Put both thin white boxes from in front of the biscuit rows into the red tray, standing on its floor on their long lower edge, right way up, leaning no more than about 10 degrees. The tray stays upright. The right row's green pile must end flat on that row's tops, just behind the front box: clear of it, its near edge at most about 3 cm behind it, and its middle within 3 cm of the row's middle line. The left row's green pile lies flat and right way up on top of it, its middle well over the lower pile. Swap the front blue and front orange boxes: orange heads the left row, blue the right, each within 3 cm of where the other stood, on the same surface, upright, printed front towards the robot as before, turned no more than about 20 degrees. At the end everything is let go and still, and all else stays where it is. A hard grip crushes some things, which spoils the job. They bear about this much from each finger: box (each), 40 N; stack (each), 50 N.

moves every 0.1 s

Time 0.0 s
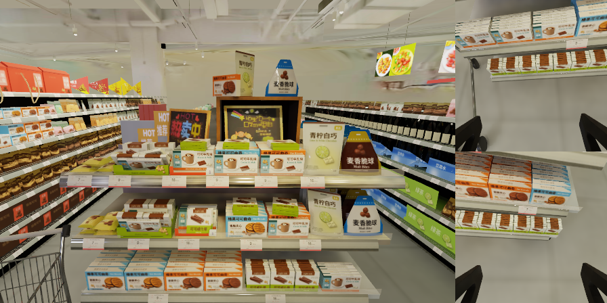C514 R588689363509559580599484500089e580661212 L437696360491564577599514500089e447661211 E500513

R498477501499494499460 L504476501499506501460
R495455502498489497460 L508452502498511503460
R499439504498487495460 L506434506500514505460
R501436507499487495466 L504433508500514505465
R499438506499486496482 L504436507500513504481
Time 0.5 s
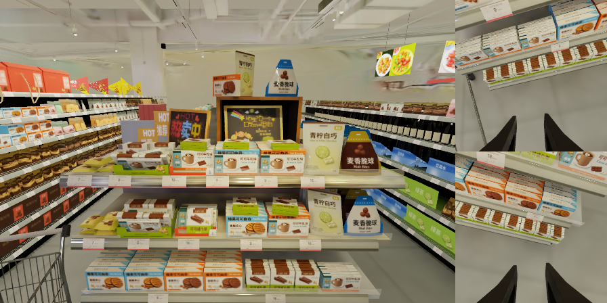C514 R586670364498562578597481517026e593658215 L440677361502567574597517482025e434659213 E500513

R497440505498486496495 L505436506500513504495
R497441504498487495500 L508437506502515504500
R501460503499492496500 L503459503498508504500
R502456502498491496500e595429525 L500454503497507504500e381414539
R497446502497488497500e611416537 L506444502496511504500e370401551
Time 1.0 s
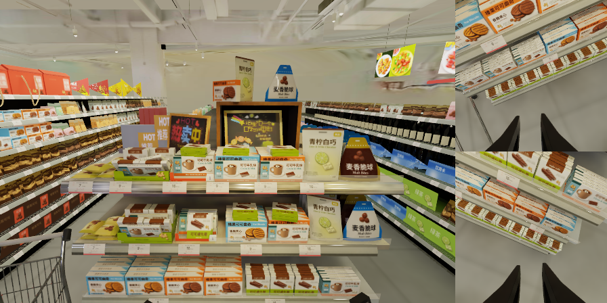C513 R587653368488563576591477534020e616649225 L446660366512566574591521466019e414650224 E500513

R494434501495484496500e622398547 L509429501495516506500e363383562
R501414502495481493500e626376554 L504408502495519508500e363362570
R505419503496484493500e611383550 L498415501496516508500e377367563
R507433500496487493500e596391541 L491428498495512508500e392375553
R508427497494485493500e590385541 L490420495494515509500e400368552
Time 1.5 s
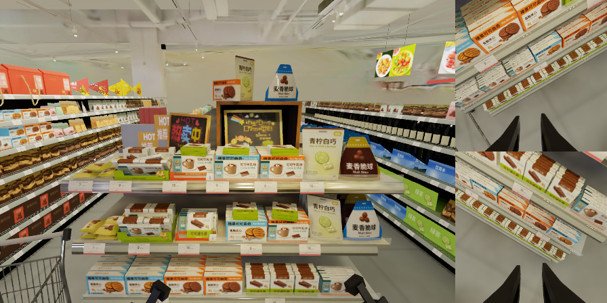C513 R581641370479565573586476546020e637632234 L453646369521567571586522454019e392634236 E500513

R508416496494482492500e583377542 L492411493493518509500e408359552
R511427496495485492500e570389534 L488420494494514508500e422372543
R514437498496489493500e558403526 L483431495495511507500e434385534
R514428498496487493500e550405525 L486421495495513508500e441383533
R513443497496490495500e539421518 L484432495495511507500e450396526
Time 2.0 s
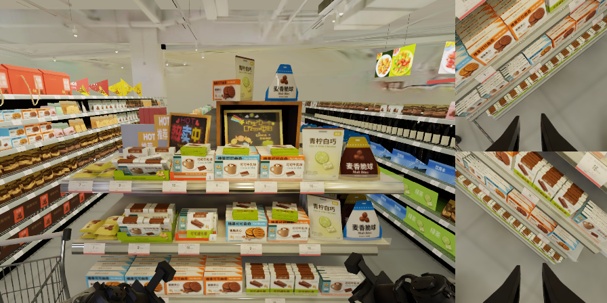C513 R580625369472569566576474559020e655608244 L456632369527570566578524442019e376611248 E500513

R510432499496488495500e532422520 L488418496495514507500e455391528
R509443499497490496500e525435515 L488428496496512506500e462402522
R507431501497487495500e521434519 L491414497496515506500e466395525
R507443501498490496500e517445514 L490423497496513505500e470405519
R505431501498487495500e514443518 L493408498496517506500e474399522
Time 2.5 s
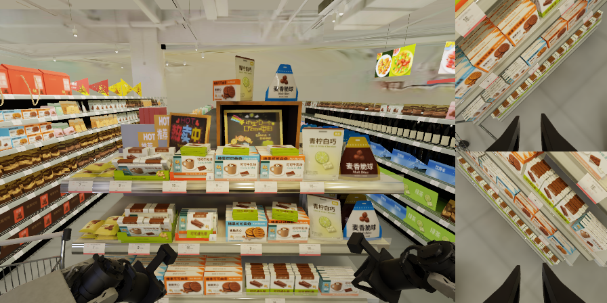C513 R580611368466572560568474569020e661591250 L457620369531573561571525434019e370596254 E500513

R505442502498490496500e511452514 L492417498496514505500e477408518
R506453502499492497500e509460511 L491426498497512505500e479416514
R505441503498489496500e506458515 L493411499496516505500e483412517
R505451503499491496500e505466512 L493420498497514505500e485420514
R504461503500494497500e504472509 L492428499498511504500e487427510
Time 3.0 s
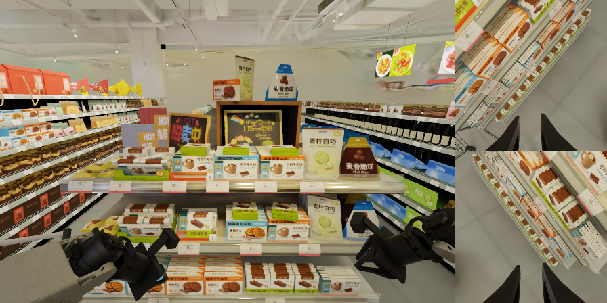C513 R579598368462575554559474577020e663580254 L459609369535575557563526427019e367583259 E500513

R502450503499491497500e501470514 L495414500497515505500e491424515
R502460503500493497500e501476511 L494422500497513504500e492431512
R501447505500490497500e498473517 L498407501497517505500e496429518
R500459504500493498500 L498416501498515505500e497436514
R501472504501496499500e499485509 L497427501499512504500e497442511
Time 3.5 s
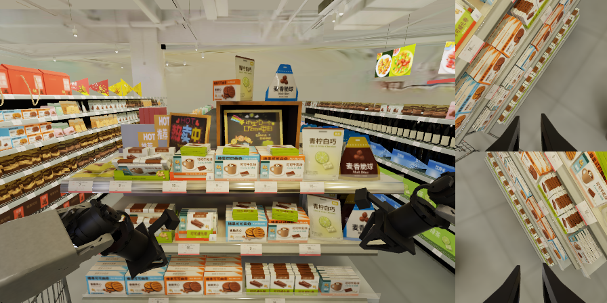C513 R580582369459577548549474583020e663571258 L460597369538577551556525421019e366572262 E500513

R498464505500494498500 L500415501498516505500e501439516
R498476501499495498500 L500425501498514504500e501446513
R498460505499492498500 L503411502499517505500e506441519
R497468504500494499500 L503423502499514504500e506448516
R496456505501492498500e493478517 L507412502499517505500e511444521
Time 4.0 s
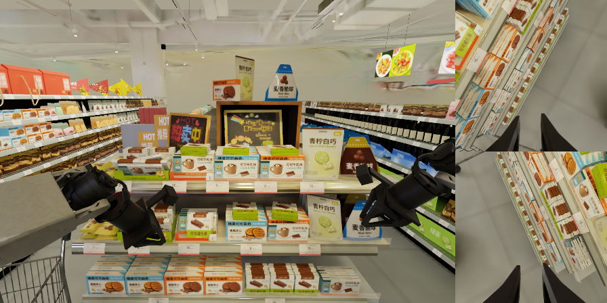C513 R579571369456579542540475588020e662565263 L459584369541579546547524415019e366562265 E500513

R497471503500494498500 L507426501499515504500e510451518
R496460503499491497500e491477518 L510416502499517505500e514447522
R497468503500494498500 L508430502499514504500e512455518
R496455504500491498500e490477518 L510422503499516505500e517451522
R495446503499488497500 L513414503499518505500e522448525
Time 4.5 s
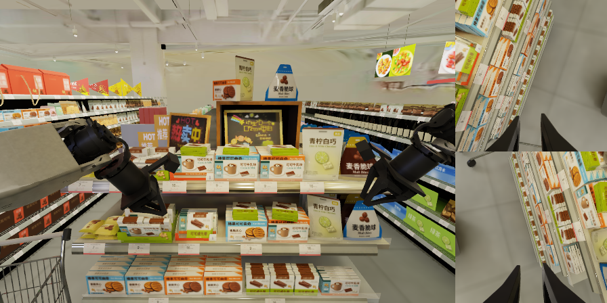C513 R578555369454583532525477594020e658556270 L462562370545582535531522408019e370548271 E500513

R496460505500492498500 L511431503500514504500e518458520
R494454504500491498500 L512428503500515504500e522456521
R494449502498488497500 L513426503500516505500e526456522
R495442506499488497500 L514425505500516505500e530455524
R491437504500487497500e476455521 L517430505501515504500
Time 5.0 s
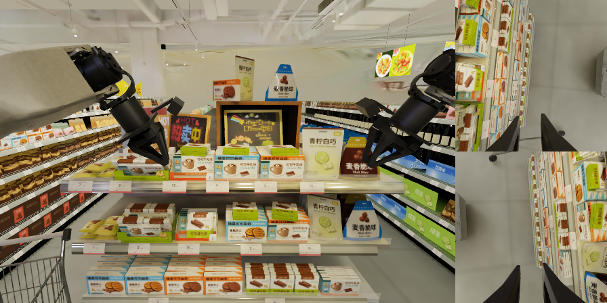C513 R577535370453586521507480598020e651544279 L465535371547586522509520402019e379531280 E500513

R493459502500492498500e485467510 L513459503501509502500
R497479501500497499500e493481504 L507486502501503501500
R500490500 L500505501
R501500500 L498507501
R500503500 L499504500
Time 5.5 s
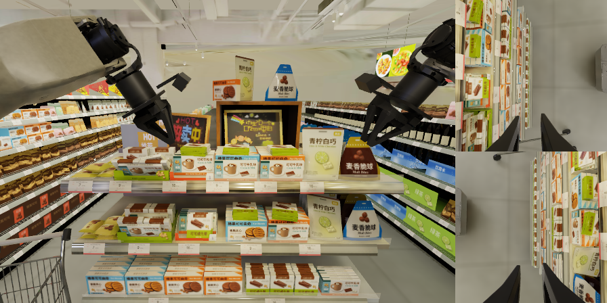C513 R575523370453586519500478598020e647535282 L468523371547586519500521402019e385524283 E500513

R500502500 L500502500
L500502500
L500502500
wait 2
B505500500
B510499500
B515499500
B518499500
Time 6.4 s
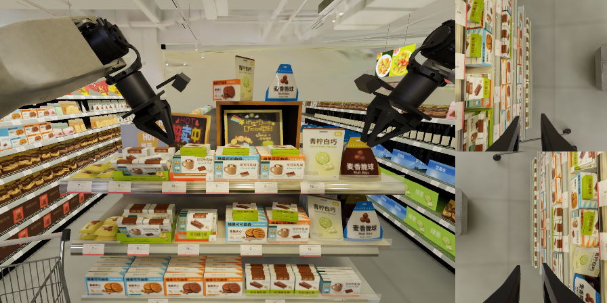C514 R578525372453586519500479598020e651537284 L471525372547586519501521402019e388525284 E500513

B519499500
B519499500
B519499500
B520498500
B520498500
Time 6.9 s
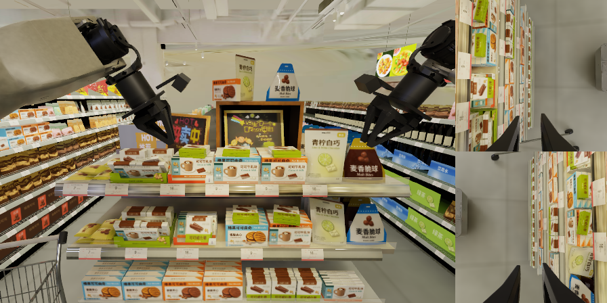C514 R577525373453586519501479598020e648537284 L470525375547586518499521402019e385526287 E500513

B520498500
B520498500
B520498500
B520498500
B519498500
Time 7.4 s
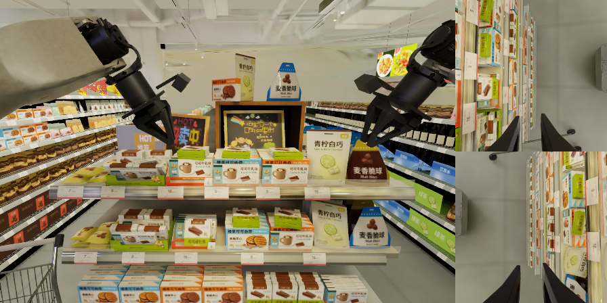C513 R577521372453586519500479598020e649533284 L470521373547586519500521402019e386522284 E500513

B519498500
B519498500
B519498500
B520498500
B520498500
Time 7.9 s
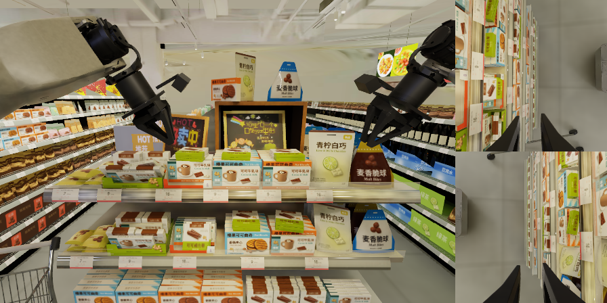C513 R575524370453586519500479598020e648536282 L468524370547586519500521402019e385525281 E500513

B520498500
B520498500
B520498500
B520498500
B520499500
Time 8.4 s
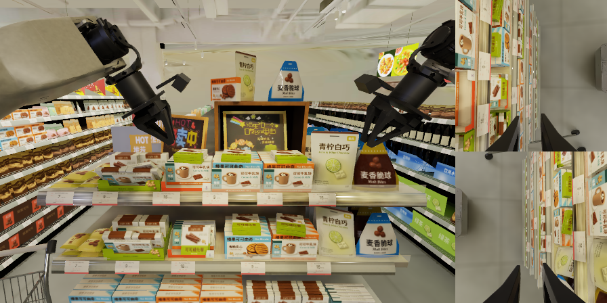C513 R577524372453586519500479598020e649536283 L470524372547586519500521402019e386525284 E500513

B519499500
B519498500
B519498500
B519498500
B520498500
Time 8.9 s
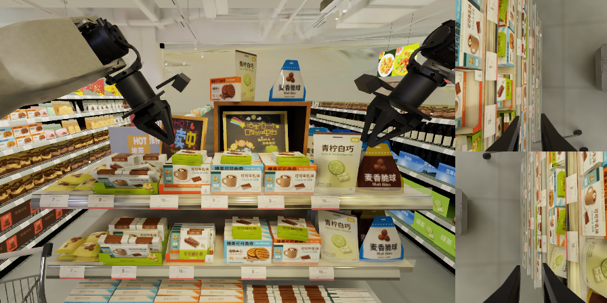C514 R576525371453586519501479598020e647536283 L469524372547586519500521402019e385525284 E500513

B520498500
B520498500
B520498500
B520498500
B520498500
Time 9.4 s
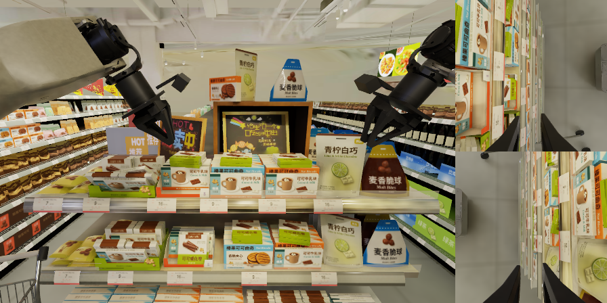C513 R578519369453586519500479598020e650531281 L471519369547586519500521402019e387520281 E500513

B519498500
B519498500
B519498500
B519498500
B520499500
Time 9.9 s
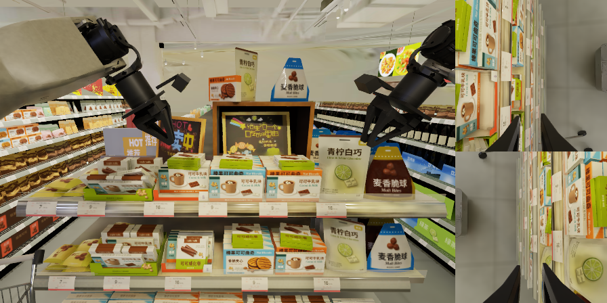C514 R575524373453586519501479598020e646535284 L468523374547586518499521402019e384524287 E500513

B520499500
B520498500
B520498500
B520498500
B520498500
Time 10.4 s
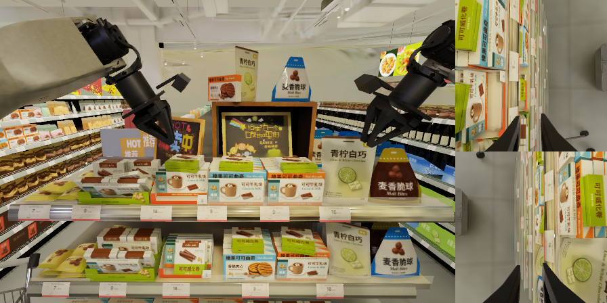C513 R576527376453586519499479598020e648539288 L469527376547586519501521402019e386528287 E500513

B520498500
B519498500
B519498500
B519498500
B519498500
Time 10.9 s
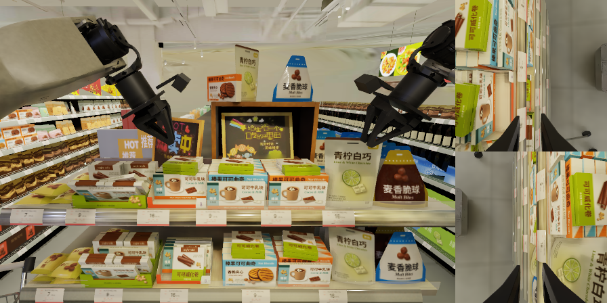C513 R577526373453586519500479598020e649537285 L470525373547586519500521402019e387526285 E500513

B520498500
B520498500
B520498500
B520498500
B520499500
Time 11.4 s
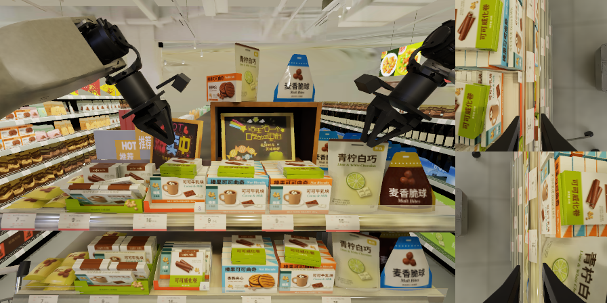C513 R575526372453586519501479598020e646538283 L468526373547586518499521402019e384527286 E500513

B520499500
B519498500
B519498500
B519498500
B520498500
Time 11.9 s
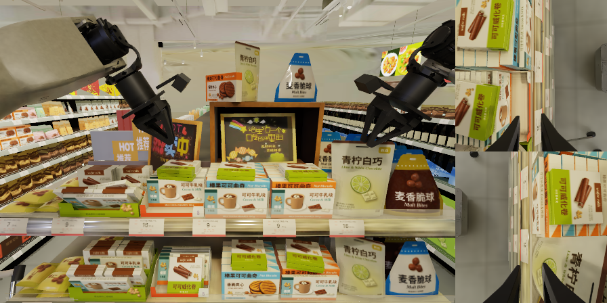C514 R576528374453586518499479598020e649540286 L469528373547586519501521402019e386528284 E500513

B520498500
B515499500
B510499500
B505499500
hold
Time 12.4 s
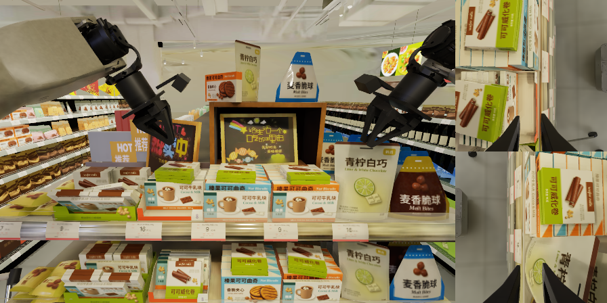C513 R578525370453586519501479598020e649536281 L471524371547586519500521402019e386525283 E500513

hold
hold
E500613
E500613
E500567
E500513
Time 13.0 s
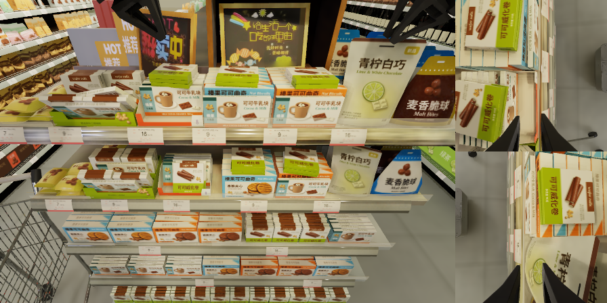C536 R575520366453586519500479598020e648532278 L468520366547586519501521402019e385521278 E500536

hold
hold
R488508501 L514506501499500500500
R476514502499500499500 L528512502498500501500
R471517501 L535515501497500501500
R468518501499499498500e492491506 L538516500497501502500
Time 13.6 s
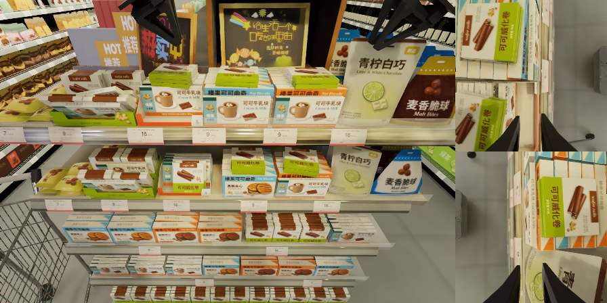C536 R568525367454587518500480598020e646532280 L477523367546587517501519402019e389521281 E500536

R468518501499499498500e492488504 L537516500497501502500
R473512500499500497500 L534515501
R471504499 L535515501497500501500e518494513
R469512500500500498500 L536516501496500501500e520494513
R472516501e490493507 L534513501497500502500
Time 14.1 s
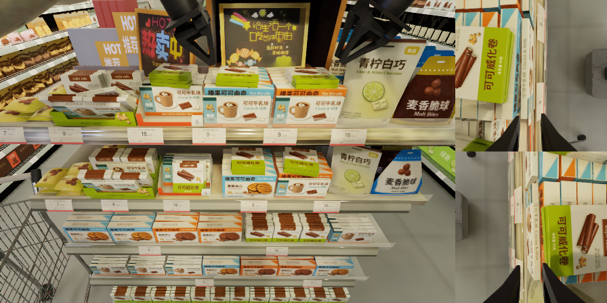C536 R554532367457588517501481598020e642529283 L493532368544589512501513401019e397519288 E500536

R480527502e495497503 L534511501
R489527502 L532515501498500501500
R494522501 L528519501497500501500
R498517502 L519514501
R500510500 L509515501
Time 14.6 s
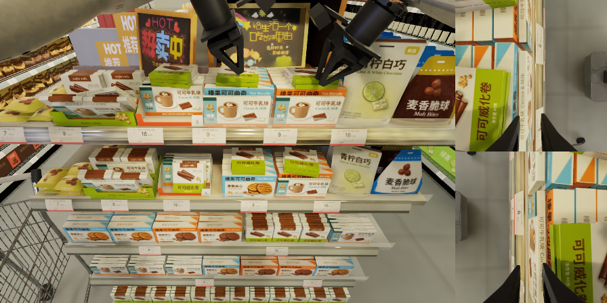C536 R549543368457589516500482598020e641530285 L506537369543590511500512401019e405520294 E500536

R500503500e501493497 L503516502
Re501491497 L501517501
R501495500 L501516500
R500494499 L501512500
L501510500
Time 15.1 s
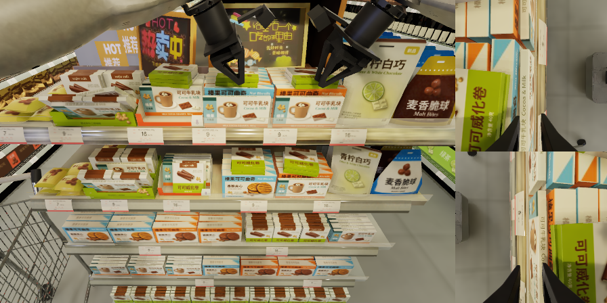C536 R548543368457589516500482598020e641529284 L506543370543590511501512401019e405523295 E500536

L501509500
R500502500 L501510499
L501510500
L500508499
L500504499
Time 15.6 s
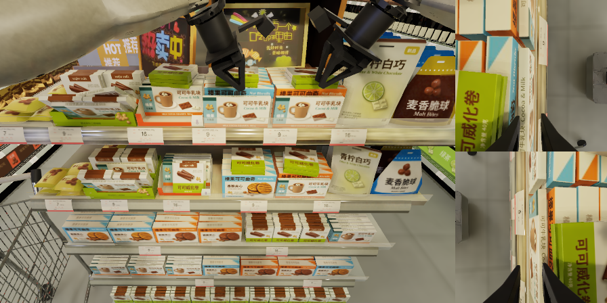C536 R549543368457589516500482598020e641529284 L507547371543590511501511401019e405525295 E500536

L500502499
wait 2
L499504501
L499507502499500501500
L499507502
L500507502
L500507503
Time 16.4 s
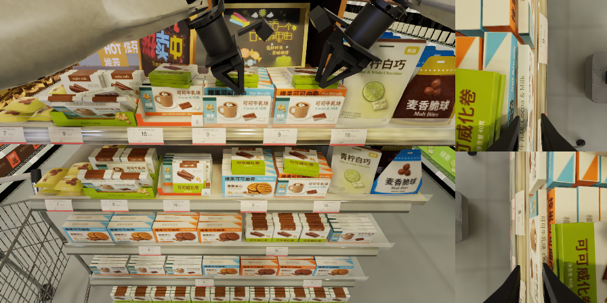C536 R549543368457589516500482598020e641529284 L506548371542590510501511401019e405525295 E500536

L500507503
L500507503
L500508502
L500506503
L500505504
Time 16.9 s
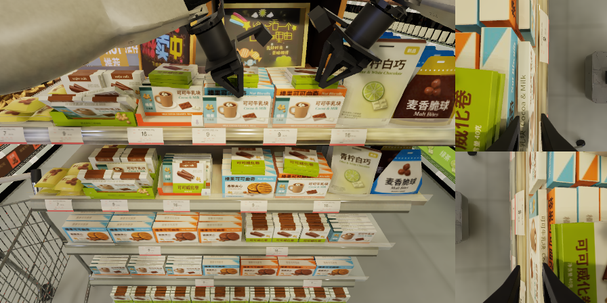C536 R549543368457589516500482598020e641529284 L506551372543590510501510401019e405527296 E500536

L501504504
L501504503
L502507501
L502509500
L501510500
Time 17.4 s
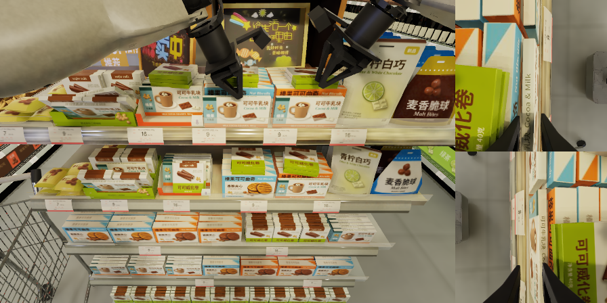C536 R549543368457589516500482598020e641529284 L506552373543590510501510401019e405528296 E500536

L501509499
L501509499
L500510499
L499510499
L499507500500500500493
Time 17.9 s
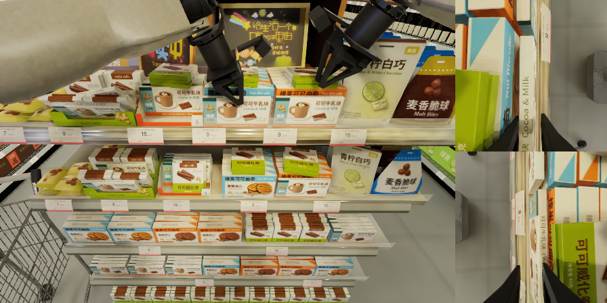C536 R549543368457589516500482598020e641529284 L506556372542590510501510401018e404529296 E500536

L499504500500500500493
L499502500500500500490
L500501500500500500493
hold
hold
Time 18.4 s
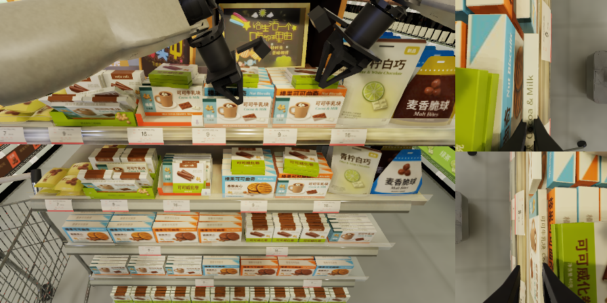C536 R549543368457589516500482598020e641529284 L506556372542590510501510401006e404529296 E500536

hold
hold
L500501500500500500506
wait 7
R500507501499500499500 L500490500
R500513502 L501478499
R501511508 L500466498
R500505514 L499457497
R500503514 L498462498
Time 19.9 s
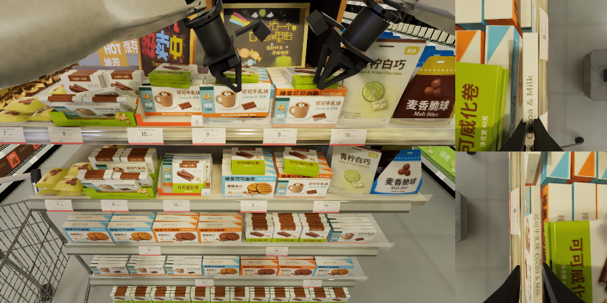C536 R549545372457589516500482598020e640529285 L505547371542590509501510400006e405524295 E500536

R499502513 L489468499501500501500
R500502514 L481472499
R500503514 L479472500501500501500
R500503514 L470481502500499502500
R500503514 L463489503500499503500
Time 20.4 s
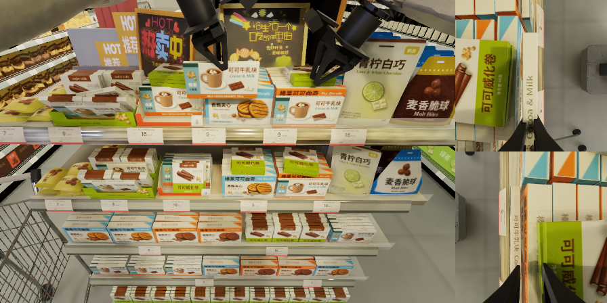C536 R549545377457589516500483598020e637529288 L497536370540591508500508400006e403518292 E500536

R500503515 L462493503500499503500
R500504515 L461495503499498502500
R501504515 L461494502499498502500
R501504515 L462493502500499503500
R500503509 L462493503500499503500
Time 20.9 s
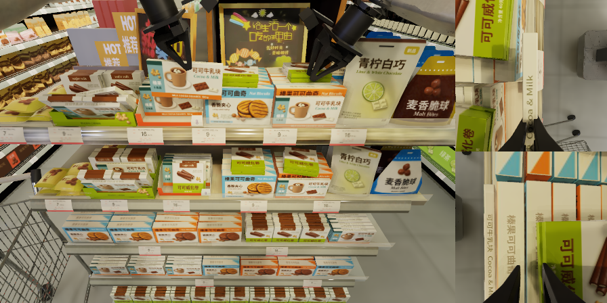C536 R549545384457589516500482598020e633528291 L476536371533594505501505400006e396517286 E500536

R500503504 L463492504500499503500e489504492
R501503501 L464494504e490506494
R499502492499500500500 L479504516499499500500
R498500485 L491514525
R498499482498499500500 L501518527
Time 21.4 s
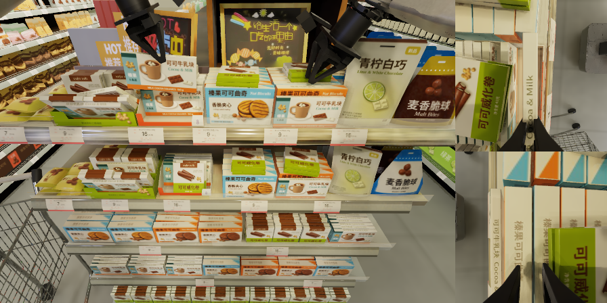C536 R547546381458590514499484599020e633528291 L463536378532595506503505400006e395518286 E500536

R501497487 L506515519498501501500
R500499487498500500500 L505506509
R499499486 L503500504e504506505
R497500486498500500500 Le501506502
R498500489498500501500
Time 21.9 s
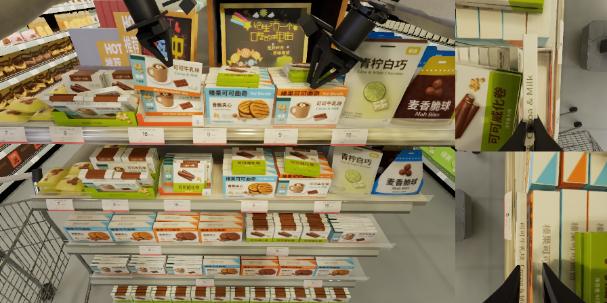C536 R547546375458590512498486599020e635528289 L466538382531595505501504400006e399520290 E500536

R499500491498500501500 L499502500
R499500492 L499502500
R499501492498500500500
R498500492
R499500493
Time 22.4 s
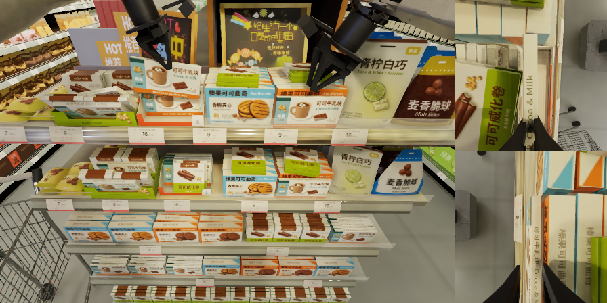C536 R546547371458590509498489599020e636528288 L465539382530595504502503400006e399520290 E500536

R500500495
R501500498
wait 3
R501501500 L500504500
R501503501 L501507500
R501506502499500501500 L501509500
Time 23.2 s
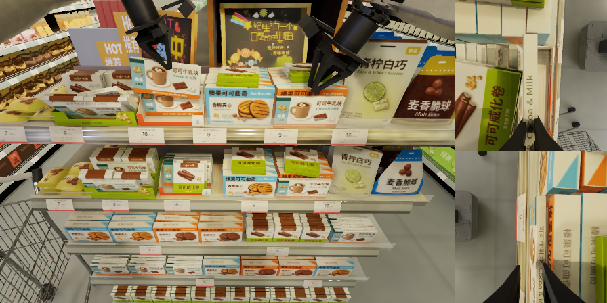C536 R546547370458590509498490599020e637529288 L465540382531595504502503400006e398521289 E500536

R500505501 L501508500
R500505501 L502508500501501499500
R501507502 L502508500
R501507503 L501510498
R501506502 L500508499
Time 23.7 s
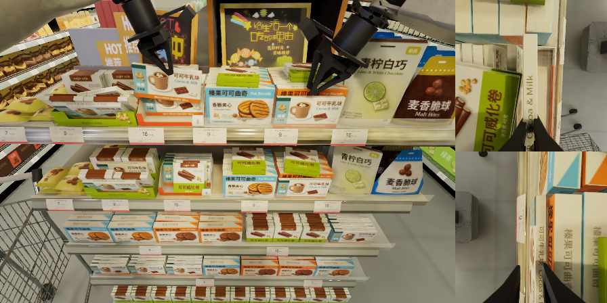C536 R546548371457590508498490599020e637529288 L465543382532595504502504400006e397523289 E500536

R501507502 L503506499
R501508502 L506504500
R501507504 L507504500
R500505506 L508504500
R500504505 L507506499
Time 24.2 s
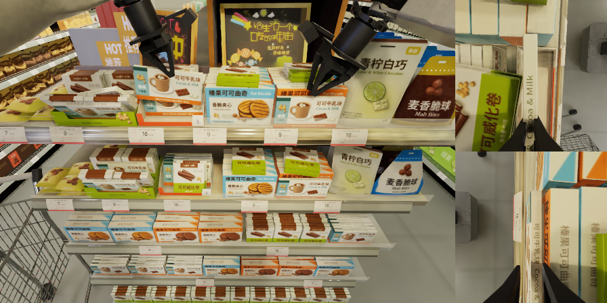C536 R547549372457590509499490599020e637530288 L466544382532595505503504400006e397523289 E500536

R499505503 L505509499
R499506502 L503508500
R499508501 L501509500499500499500
R499510500 L501509500
R499510500 L500508500
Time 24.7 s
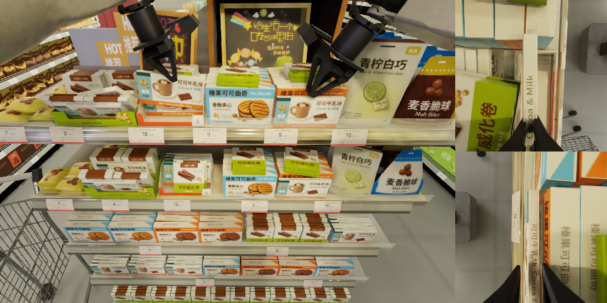C536 R546551373457590509499490599020e637531288 L467547382532595504502503400006e397525290 E500536

R499511500 L499509500499501499500
R500510500 L500509500499501498500
R501508499 L500508500
R501508499 L499508500500500498500
R501509499 L498508500500501497500
